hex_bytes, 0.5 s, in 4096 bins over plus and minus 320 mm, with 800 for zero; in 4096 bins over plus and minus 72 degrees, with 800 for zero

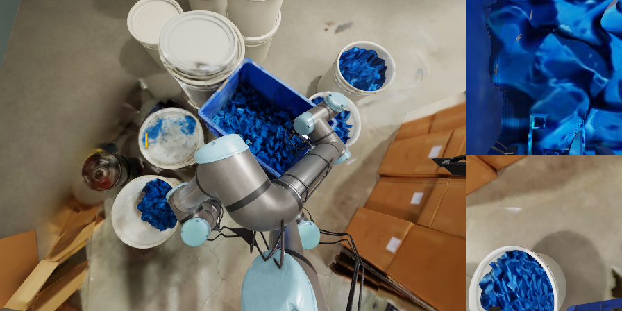R 556 326 55, 30 95 11, -77 31 -56, 87. L 362 752 192, -4 97 -22, -76 12 64, 64. Camera 1308, -1 99 13, 100 1 0

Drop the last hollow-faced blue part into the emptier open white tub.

80080080080080080001C80280281F80080080044D
